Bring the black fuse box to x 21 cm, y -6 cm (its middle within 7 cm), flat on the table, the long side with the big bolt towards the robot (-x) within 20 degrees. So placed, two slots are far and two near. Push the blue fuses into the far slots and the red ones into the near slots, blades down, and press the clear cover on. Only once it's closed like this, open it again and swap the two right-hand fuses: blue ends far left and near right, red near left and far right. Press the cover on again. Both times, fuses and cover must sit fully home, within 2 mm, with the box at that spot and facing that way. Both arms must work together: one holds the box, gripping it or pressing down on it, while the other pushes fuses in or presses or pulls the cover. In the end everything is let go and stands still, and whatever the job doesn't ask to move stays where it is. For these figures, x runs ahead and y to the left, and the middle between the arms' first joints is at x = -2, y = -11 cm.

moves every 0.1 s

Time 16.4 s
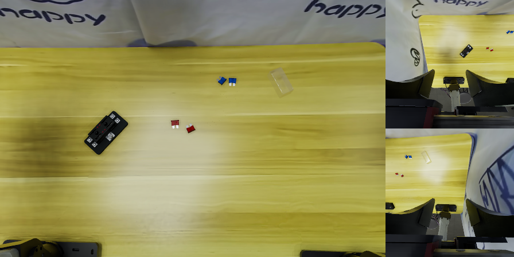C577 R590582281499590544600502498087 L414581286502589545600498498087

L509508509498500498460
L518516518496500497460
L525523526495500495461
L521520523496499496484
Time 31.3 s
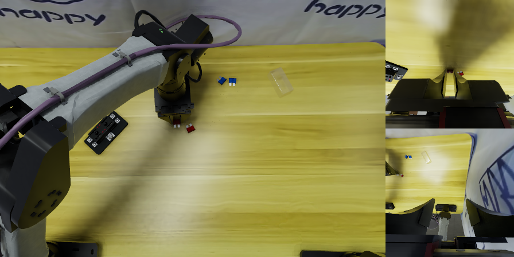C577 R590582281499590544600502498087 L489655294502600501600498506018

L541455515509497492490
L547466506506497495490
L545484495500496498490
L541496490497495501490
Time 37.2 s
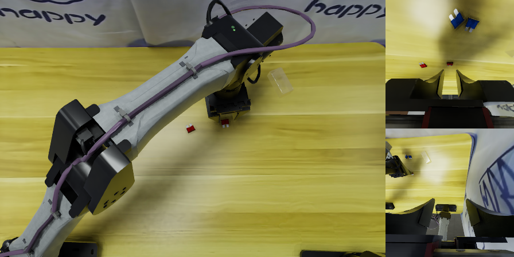C577 R590582281499590544600502498087 L516649293505600504599494515032

L477479514507482491500
L468495511505480494500
L471506507502483496500
L476509502501487498500
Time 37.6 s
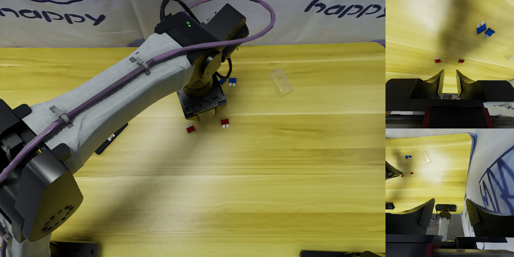C577 R590582281499590544600502498087 L504645293507600506594491532032

L482508499501491498500
L482507496501492499500
L487504499501494499500
L491505502501495499500
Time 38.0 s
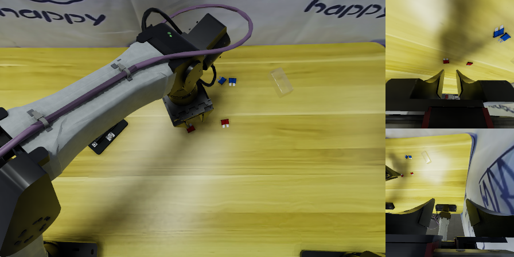C577 R590582281499590544600502498087 L498648290506600505592493538032

L493508502501496499500
L494512501499497501500
L496512501
L498511503499498501500
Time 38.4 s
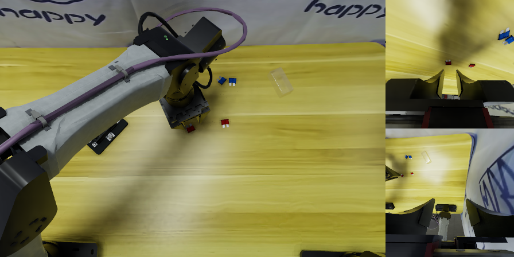C577 R590582281499590544600502498087 L497649290505600505592493539032

L498514502
L497517501498498502500
L497519501497498503500
L496520500497499503500
L496520500497499503500
L496520500497499503500
L496520500497499503500
L496520500497499503500
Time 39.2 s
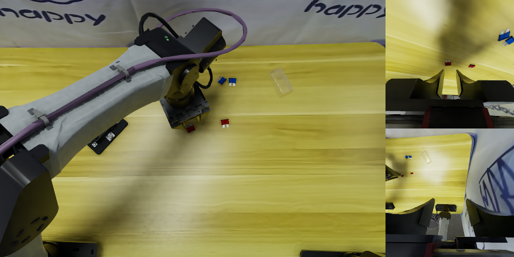C577 R590582281499590544600502498087 L497650290505600504592494540032

L496518500497499503500
L497512500
L498505500
hold
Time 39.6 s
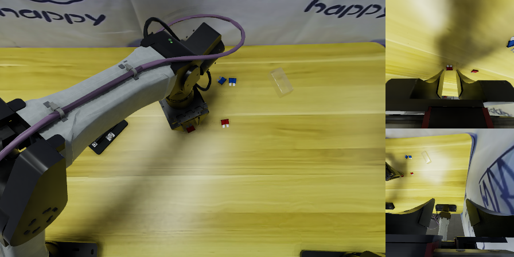C577 R590582281499590544600502498087 L496654290503600502591497540032

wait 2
L502502498
L503504496
L505505495
L505504495
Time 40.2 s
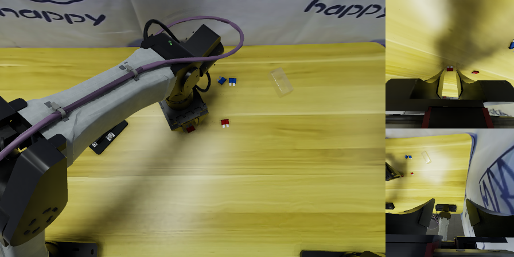C577 R590582281499590544600502498087 L495655290502600502591497541032

L504502497
L504502497
L503502497
L503501497
L503501496
L503501496
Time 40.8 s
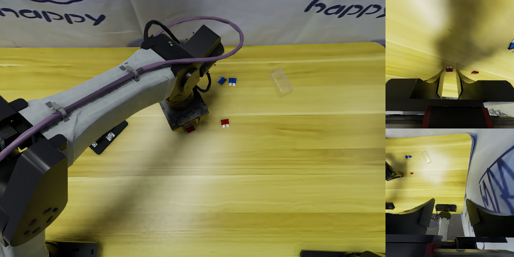C577 R590582281499590544600502498087 L496656289502600502591497542032

L503501497
L502501498
hold
hold
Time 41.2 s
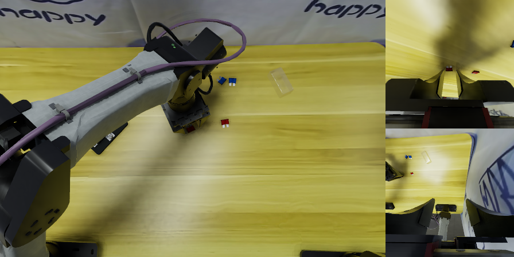C577 R590582281499590544600502498087 L496656289502600502591497541032

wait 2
L500501500
L499503500
L499505499499500501500
L498506498
L498506499
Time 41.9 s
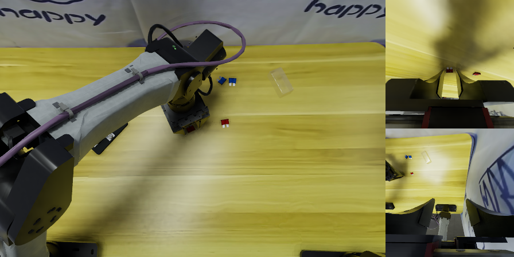C577 R590582281499590544600502498087 L496657288502600501591498541032

L499504499499500501500
L499503499
L499503499
L499503499
L499503499
L499503499
L499503499
L499503499
L499503499
L499503499499500501475
L499503499499500500475
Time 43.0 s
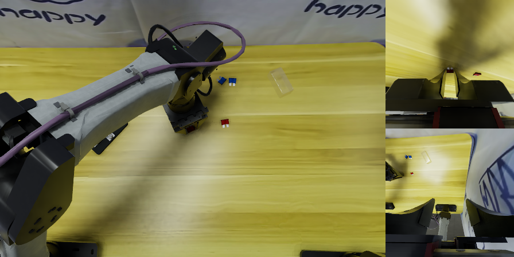C577 R590582281499590544600502498087 L496657288501600501591499541020

L500503500499500500484
L500502500499500500490
L500502500499500500490
L500502500499500500490
L500502500
L500502500
L500502500
hold
L500502500
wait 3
L504479505504501496490
L508457509509503492490
L509455509510511492490
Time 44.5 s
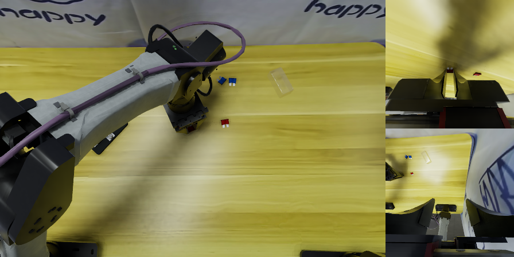C577 R590582281499590544600502498087 L496657288502600501591498540018

L510454509511519492490
L510458509510525494490
L511463507509529496490
L509468505508531497490
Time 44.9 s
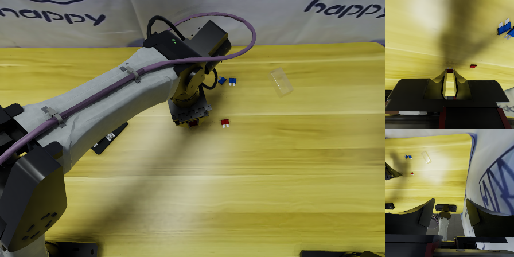C577 R590582281499590544600502498087 L498651290506600506597493521018

L506473502506532499490
L503479501505532501490
L503482502504532501490
L503486503504532502490
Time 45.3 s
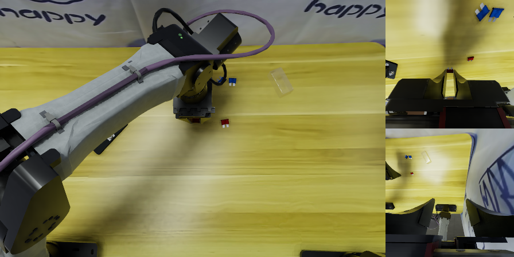C577 R590582281499590544600502498087 L500648291509599509599492493018

L501490502503532503490
L501490502503532503490
L502489503503532503490
L503488504503532502490
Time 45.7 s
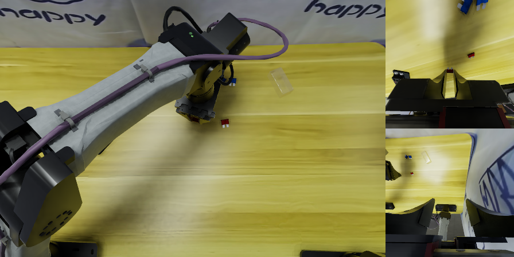C577 R590582281499590544600502498087 L501648292508599508594495465018

L503489504503533502490
L503489504503533502490
L503489505503533502490
L504489505503532502490
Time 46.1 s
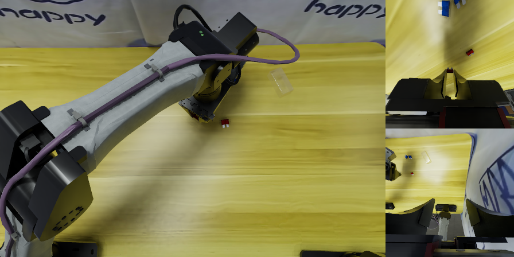C577 R590582281499590544600502498087 L502648293508599507580498440018

L504489505503532502490
L505489505503532502490
L505489506503533502490
L506489507503533502490
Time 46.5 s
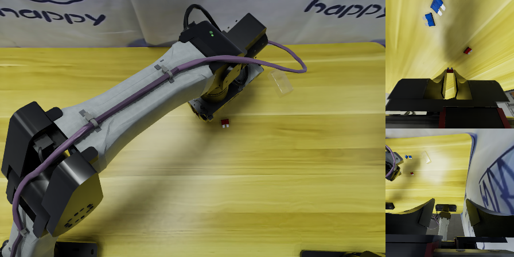C577 R590582281499590544600502498087 L503648295507599507559501419018

L506489507503532502490
L507489507503532502490
L507489506503532502490
L508489506503533502490
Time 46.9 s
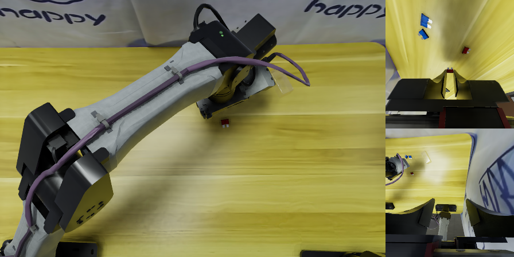C577 R590582281499590544600502498087 L505648297507600506534504406018

L508489507503533502490
L508489507503532502490
L509490507503532502490
L509490506503532503490
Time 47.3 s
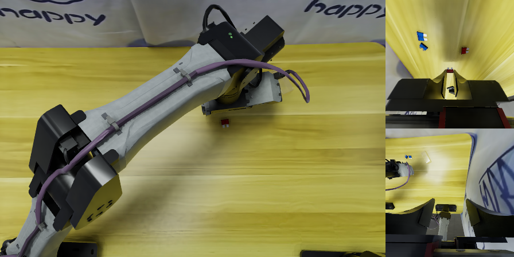C577 R590582281499590544600502498087 L508648299507600506506506400018

L510490507503533503490
L511489506503533502490
L510489506503532502490
L510490505502532502490
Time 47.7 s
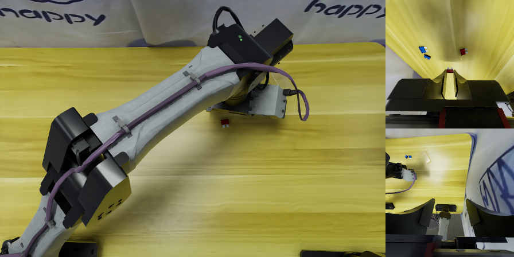C577 R590582281499590544600502498087 L511649300507600506477507403018

L512492505502532503490
L510496504501529503490
L508501501500525504490
L503503499499518504490
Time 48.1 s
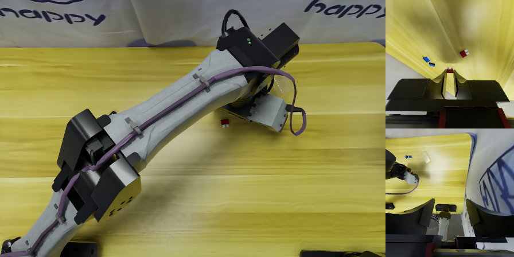C577 R590582281499590544600502498087 L514651301505600504454506411018

L501503499499511503490
L499500498499507502490
L500496499500505501490
L500496499500504501490
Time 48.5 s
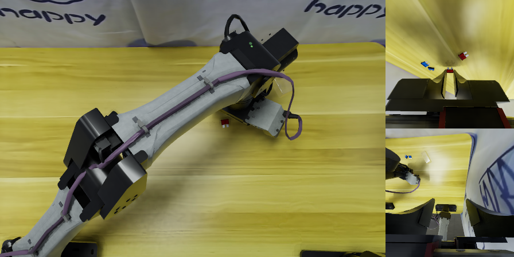C577 R590582281499590544600502498087 L514654301503600503449504414018

L499499498499503502490
L499502498499503502490
L499502498499503502490
L500497498500503501490
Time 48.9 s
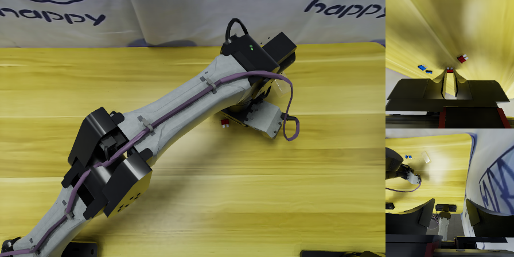C577 R590582281499590544600502498087 L513656301501600501449502414018

L500494499
L500493499
L501493499
L501493499
L501493499
L500493499
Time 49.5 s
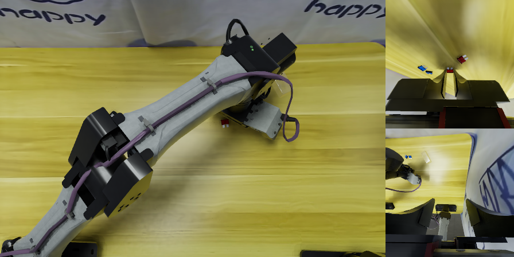C577 R590582281499590544600502498087 L513657301501600501448502415018

L500493499
L499493499
L499493500
L500494500
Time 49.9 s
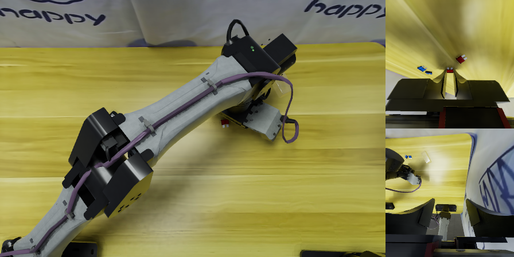C577 R590582281499590544600502498087 L513657300500600501447501415018

L501494501
L501494501
L502494501
L502494502
L502494501
L502494501
L502495502
L502495502
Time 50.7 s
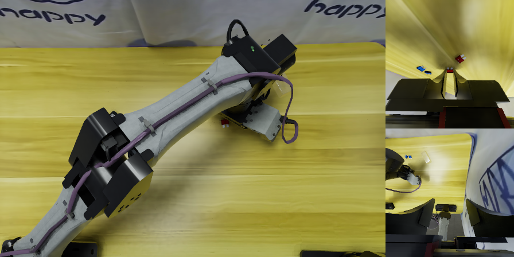C577 R590582281499590544600502498087 L513656300500600500447500415018

L502495501
L501496501
L501497501
L500497500
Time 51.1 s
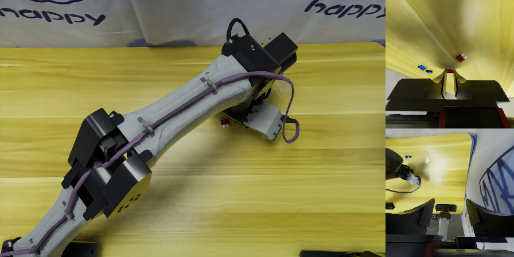C577 R590582281499590544600502498087 L513656300501600501447501415018

L500498500
hold
hold
L500502500
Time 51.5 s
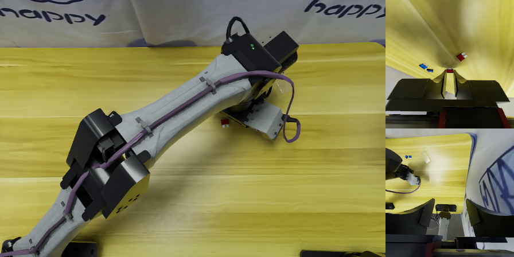C577 R590582281499590544600502498087 L513655300501600501447502415018

L499503500
L500502500
R500500500500500500460 L499506499499500501490
R500500500500500500460 L498509499498500502490
R498502502500499500469 L498511498498500502490
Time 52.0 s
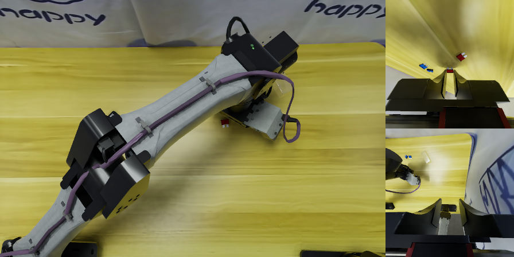C577 R590582281499590544600502498046 L513654300501600502447502415018

R497503504500498500492 L498513498498500503490
R496505506500498500495 L497514498498500503490
R495506508500497500500 L497515498497500503490
R495508510501497500500 L497515498497500503515
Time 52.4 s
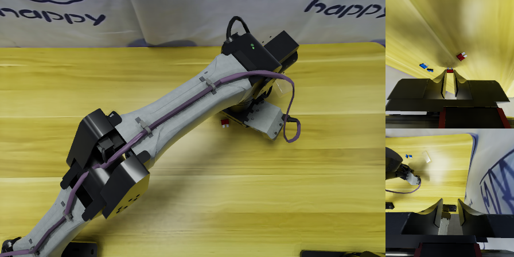C577 R589583282499590544600502500040 L513654301502600502447502415019

R495508511501497500500 L497514498498500503515
R495508512501497500500 L497515498498500503513
R495506512501496500500 L497515498498500503500
R496507512501497500500 L498500501500499499500
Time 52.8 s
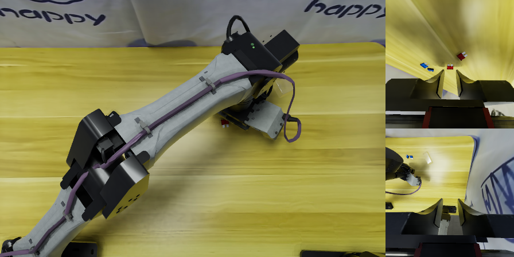C577 R588584283498589545600502502040 L513654301502600502447502415032

R496508511500497500500 L500485504502498496500
R496508511500497500500 L501471507504498493500
R497506509500497500500 L501472508504498494500
R496507510500497500500 L497470514505492489500
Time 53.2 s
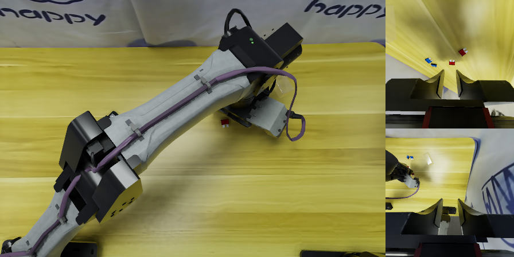C577 R587585285497589545600502503040 L514648301506600505447507415032

R496508510500496500500 L493474519505487486500
R494510513500495500500 L488479525504482482537
R493511514501495500500 L488480531504479478537
R491513516501494500500 L490482531504478476523
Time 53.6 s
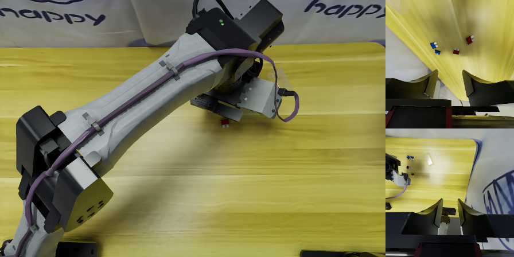C577 R586587287496589545600501506040 L508641307515598511462516409068

R490514517501493500500 L493483529504479475500
R488515520502492500500 L495482526504480474500
R486517522502492500500 L495480526505480473500
R482521526502490500500 L491477526506481472500
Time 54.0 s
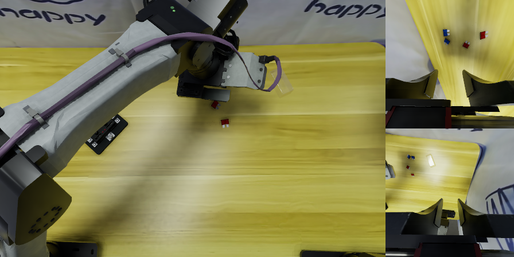C577 R583591291494589545599501512040 L502637313530594518486523404068

R478524530503489500500 L489476526506481471500
R474528532503487501500 L489476523506483473500
R471529532504487501500 L490478520506485475500
R469529533504486501500 L491480517506487477500
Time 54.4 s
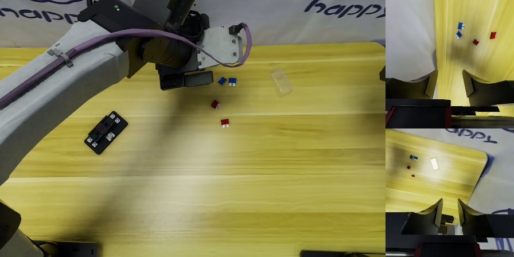C577 R576600298490589544597500523040 L494632317542586528509527404068

R477520526504489501500 L498485513505492482500
R475520526505489501500 L494485512506492483500
R473522525505489501500 L489485510506491482500
R466527526504487502500 L481485506505490481500
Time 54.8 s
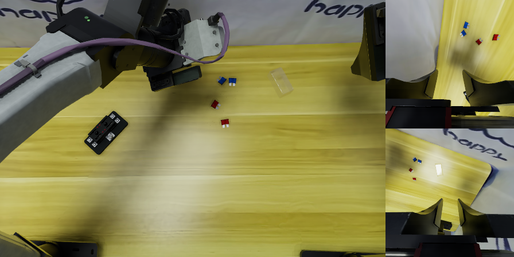C577 R568606304486588545595499532040 L488630317547581534521527406068

R471524523503489502500 L485483510506491483500
R471523522503489502500 L484482508507491483500
R468522522504488502500 L481486503506491483500
R462526524504487502500 L474490497505490483500
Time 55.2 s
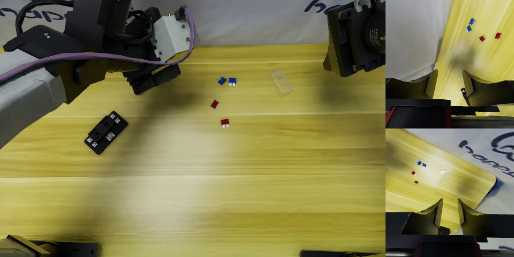C577 R560612309481587545591499541040 L479628316551576541535526410068

R469523519503489502500 L480488502506491485500
R469524519503489502500 L481490500507492485500
R467523519503489502500 L480493495506492485500
R460526520503487502500 L472498489505491486500
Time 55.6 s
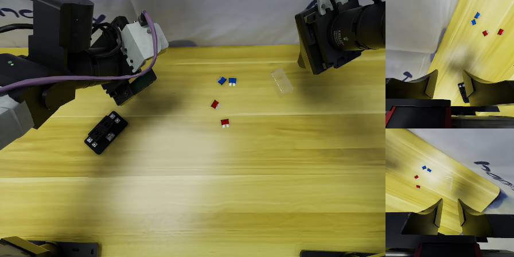C577 R551619314476587544587498550040 L469629311552571547547523415068

R466523516502489502500 L478495495505492488500
R466522515503489502500 L481496494506493488500
R465520516504489502500 L482500490506494489500
R459524517504487502500 L476506483505492489500
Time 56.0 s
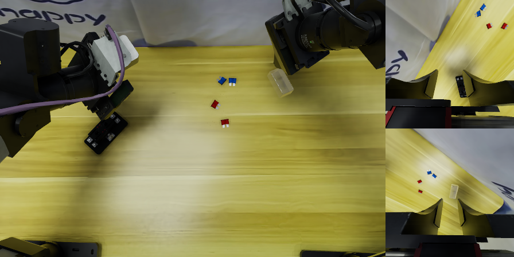C577 R542626317472586542581498558040 L459631305550569553556520420068

R464521514503489502500 L483502489505494490500
R464520514503489502500 L485502490506494490500
R463517515505489503500 L485505488506494490500
R457519516505488503500 L480511481505493491500
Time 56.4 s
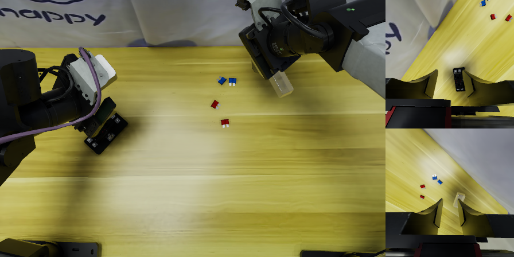C577 R532635319469587539575497566040 L451635298548567557564517425068

R462515514505490504500 L485507487505494492500
R465513513505491504500 L488507488505494492500
R469511512505492504500 L489509488505494491500
R470512511504492503500 L488513484504494491500
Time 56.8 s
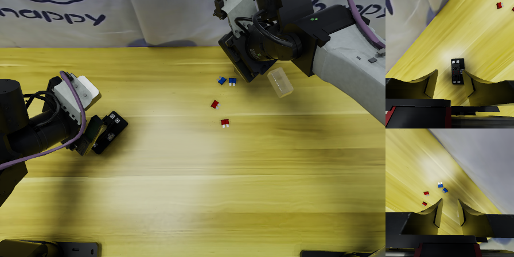C577 R524640320466586538571497571040 L445641291545566560571514431068

R473511509503492503500 L491510488504496492500
R476510507502493503500 L497506494504498493500
R478509506502494503500 L499505498504499494500
R480510505501494502500 L501507499502499495500
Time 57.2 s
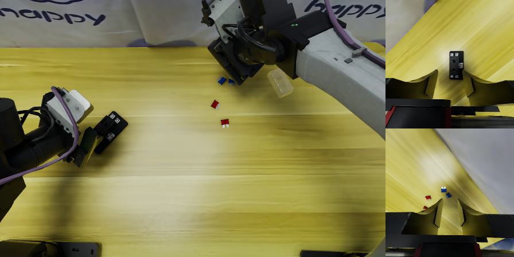C577 R520644320464586536567497574040 L442645286544566561574511434068

R482510503501495502500 L502507500501500495500
R485510502500495502500 L503506502501500495500
R487506503501496502500 L503505503501500496500
R488507502500496502500 L503508502500501496500
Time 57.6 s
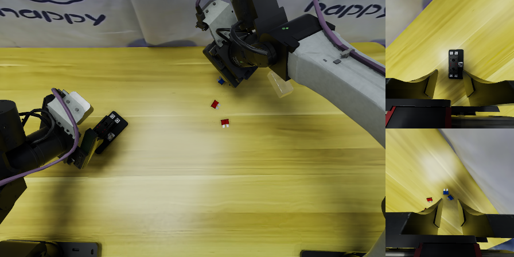C577 R518646320464586535566497575040 L442646285544567560575509434068

R488509501500496501500 L503510501499501496500
R488511501499496501500 L503511500499501496500
R488511500499496501500 L503511500499501496500
R489508502500496501500 L503508501500501496500
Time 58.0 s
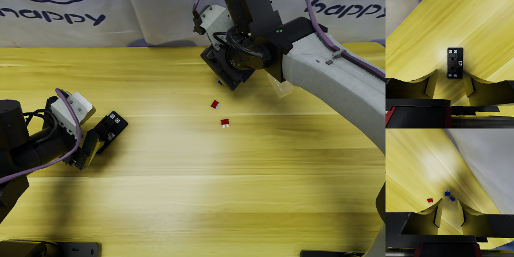C577 R517649319464587533565498576040 L442649285544569557575507434068

R490504503501497502500 L503506502501501496500
R490502504501497502500 L503503503502501496500
R490502504501497502500 L503503503502501496500
R491502504501497502500 L503503503502501496500
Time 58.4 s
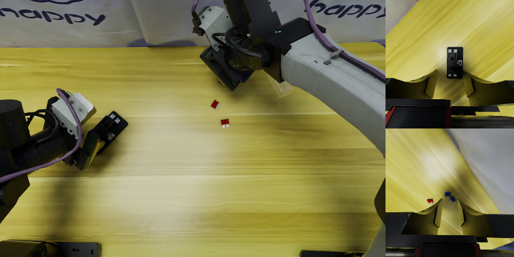C577 R517649319464587533565498576040 L442649284544569557575506434068

R491502504501497502500 L503503503502501496500
R492502503501498502500 L503501503503501497500
R494500502 L503499503503500497500
R496499501 L502497504503500498500
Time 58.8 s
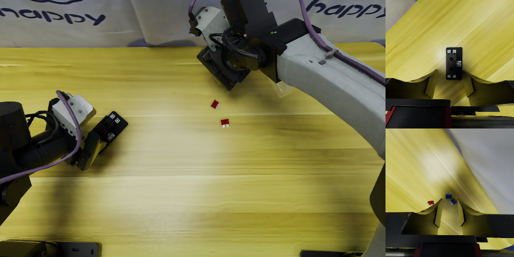C577 R515650319462587533564499577040 L442650285547567557575505434068

R498499501 L501498503
L500499502
hold
L499501499
